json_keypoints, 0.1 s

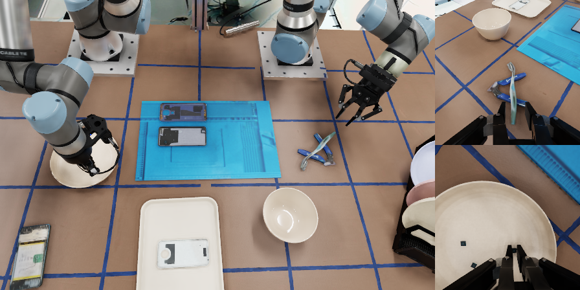R 504 -323 17, 0 0 -100, 74 67 0, 10. L 381 446 109, 44 -46 -77, -75 -66 -3, 33. Camera 853 -12 814, -48 7 -88, 4 100 7
{"right": {"points": [504.5, -323.4, 136.9, 493.1, -332.9, 16.9, 515.3, -312.9, 16.9]}, "left": {"points": [328.8, 501.5, 201.2, 361.5, 428.9, 107.7, 401.1, 463.3, 109.5]}}

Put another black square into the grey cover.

{"right": {"points": [503.8, -323.2, 139.2, 495.9, -329.4, 19.2, 510.7, -316.0, 19.2]}, "left": {"points": [328.9, 501.8, 201.2, 361.6, 429.1, 107.7, 401.2, 463.5, 109.6]}}
